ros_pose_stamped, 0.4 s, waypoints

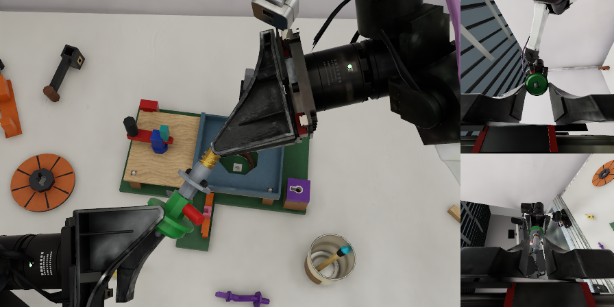R 207 7 450, -12 96 -25, 36 -19 -91, 31. L 137 69 409, -3 -96 27, 33 -26 -91, 52. Camera -12 22 863, 44 -4 -90, -1 -100 4
right_pose: {position: {x: 0.2073, y: 0.0070, z: 0.4505}, orientation: {x: -0.770, y: -0.182, z: -0.065, w: 0.608}}
right_gripper: {position: 0.0314}
left_pose: {position: {x: 0.1375, y: 0.0692, z: 0.4087}, orientation: {x: 0.113, y: 0.594, z: -0.787, w: 0.125}}
left_gripper: {position: 0.0521}

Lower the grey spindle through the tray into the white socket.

right_pose: {position: {x: 0.2107, y: 0.0075, z: 0.4519}, orientation: {x: -0.773, y: -0.174, z: -0.078, w: 0.605}}
right_gripper: {position: 0.0329}
left_gripper: {position: 0.0105}
